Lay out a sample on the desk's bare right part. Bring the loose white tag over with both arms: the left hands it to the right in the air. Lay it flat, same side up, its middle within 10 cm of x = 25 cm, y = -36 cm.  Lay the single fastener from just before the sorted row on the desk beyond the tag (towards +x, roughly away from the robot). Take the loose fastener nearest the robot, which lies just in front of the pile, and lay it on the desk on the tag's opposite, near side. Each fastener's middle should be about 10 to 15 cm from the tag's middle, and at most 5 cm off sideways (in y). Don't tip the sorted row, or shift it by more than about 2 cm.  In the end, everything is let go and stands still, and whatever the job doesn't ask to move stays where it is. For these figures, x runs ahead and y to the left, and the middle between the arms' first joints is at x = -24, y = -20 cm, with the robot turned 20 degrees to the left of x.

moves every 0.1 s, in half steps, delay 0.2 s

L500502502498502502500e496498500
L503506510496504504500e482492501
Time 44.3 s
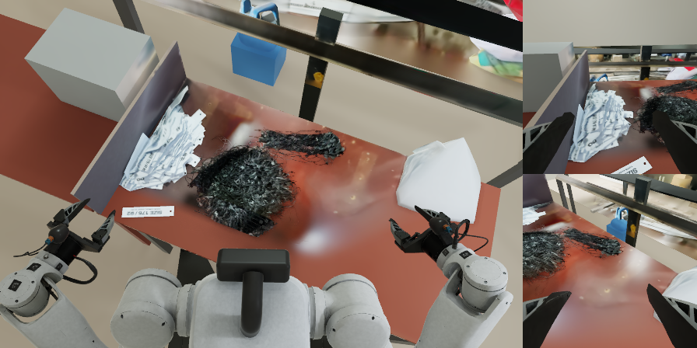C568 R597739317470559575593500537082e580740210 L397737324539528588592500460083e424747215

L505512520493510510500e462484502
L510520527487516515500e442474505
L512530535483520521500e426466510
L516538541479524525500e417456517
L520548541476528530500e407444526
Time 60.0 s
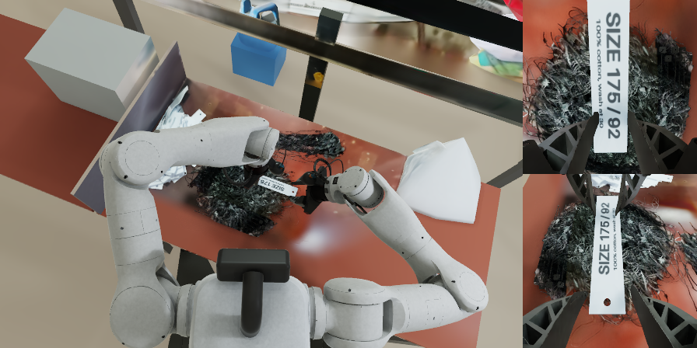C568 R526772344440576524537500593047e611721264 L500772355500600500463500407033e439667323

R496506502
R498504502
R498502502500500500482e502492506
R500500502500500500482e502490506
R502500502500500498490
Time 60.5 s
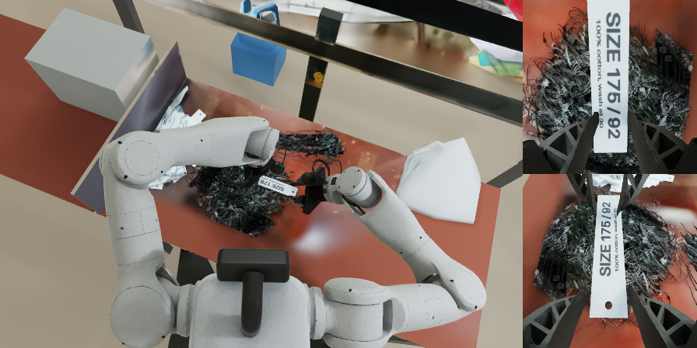C568 R525773344440576524537500593041e611722264 L500772355500600500463500407033e439667323

R502500502500500498495
R502500502500500500494
R502500502500500500494
R502500500500500500505
R500502500
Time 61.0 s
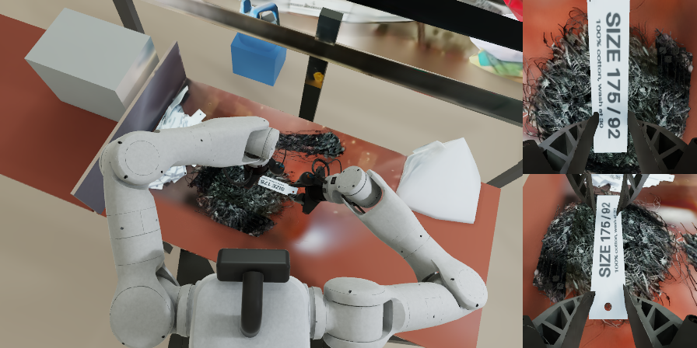C568 R525773345440576524537500593032e611721265 L500772355500600500463500407033e439667323

hold
hold
L498500500500500500523
L498500500500500500523
L500500498498500500515
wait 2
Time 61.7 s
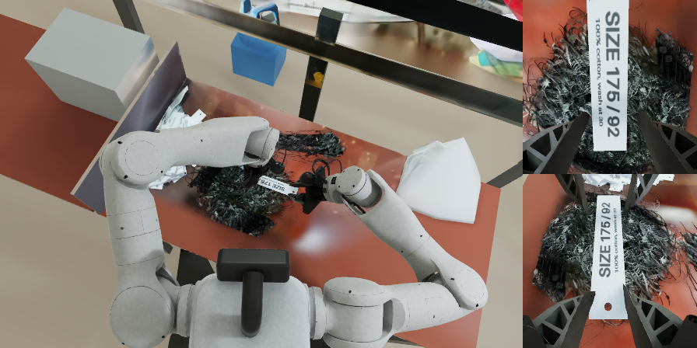C568 R525773345440577524537500593032e611721265 L500772355500600500463500407054e439667323

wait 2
L496490502500500500506
L492478502500500500506
L492480504
L496490502
hold
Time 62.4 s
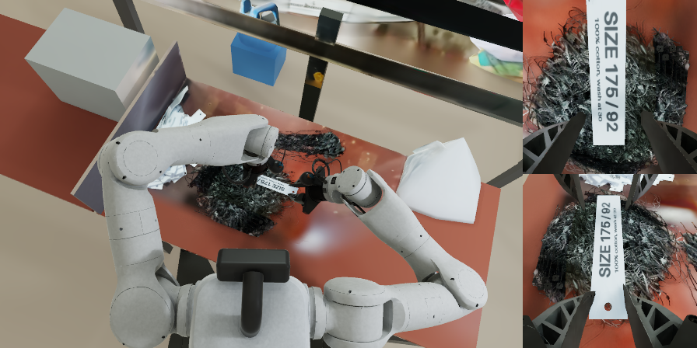C568 R525773345440577524537500593032e611721265 L499770355500600500463500407060e438666322

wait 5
L488498505e498494498
L459492516502498504500e487482491
L416484531504494508500e475466479
L378472541505490510500e460452468
L344460543505484512500e449442455
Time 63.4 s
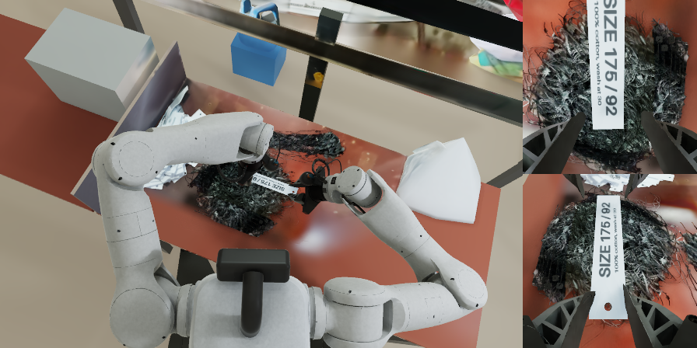C568 R525773345440577524537500593032e611721265 L493769357499600500464500407060e435662320

L324450535505478510500e440436441
L313442519504476504500e434434428
L314438499504474498500e429438416
L324442478502472494500e428448408
L347450461501472488500e430462406
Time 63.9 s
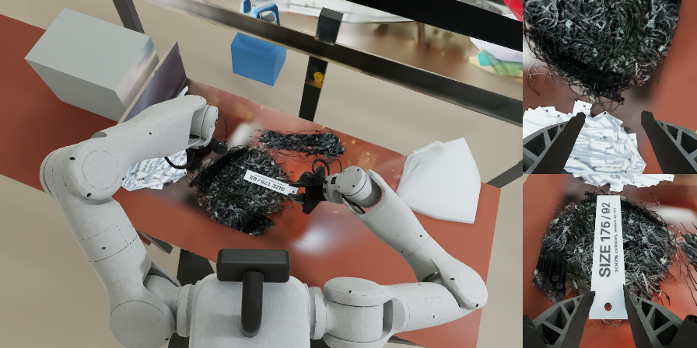C568 R525773345440577524537500593032e611721265 L453759363493600501478500403060e422649307

L373460447501472482500e434472408
L402472440499476478500e441484411
L428482442499480476500e449494423
L453490451501484478500e458500434
L472494462501488482500e469502450
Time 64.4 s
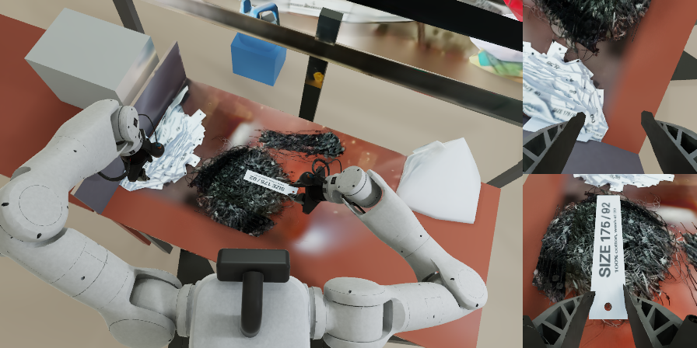C568 R525773345440577524537500593032e611721265 L421750351506600500499500400060e407641286

L487496477501494488500e482502469
L494498492e493500486
hold
hold
hold
